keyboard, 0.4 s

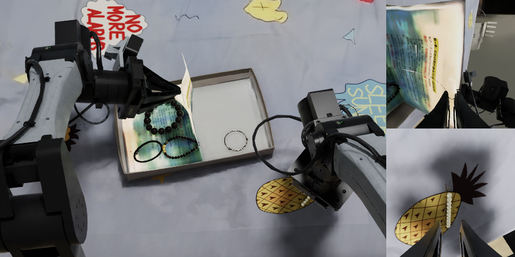R 181 818 238, 2 100 -1, 76 -2 -65, 23. L -71 710 393, 90 42 13, 40 -91 13, 8. Camera 1122, -4 91 41, 100 5 0

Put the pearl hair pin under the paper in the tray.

L> x6
